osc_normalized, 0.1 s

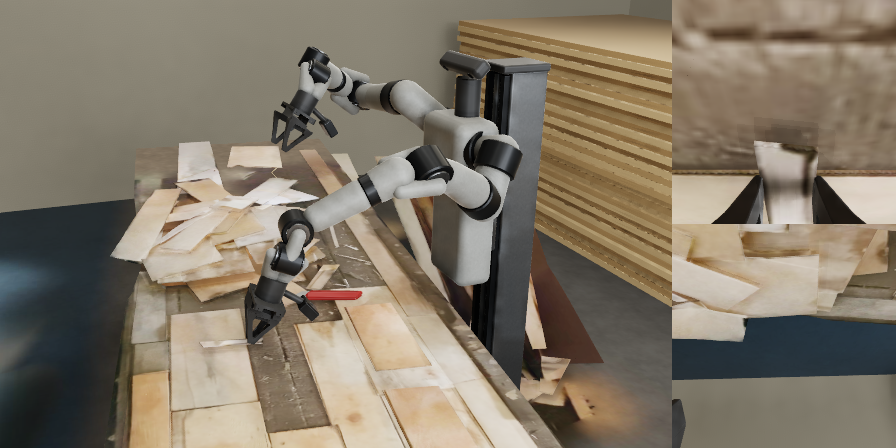R 403 -156 310, 55 2 -84, 1 100 3, 89. L 590 247 22, 38 -4 -92, 13 99 1, 20. Camera 919 1637 781, -32 -88 -34, -94 34 0

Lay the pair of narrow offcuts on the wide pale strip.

[0.000, 0.000, 0.000, 0.000, 0.000, 0.000, -0.98, -0.001, -0.002, -0.001, 0.000, 0.000, 0.000, 0.82]
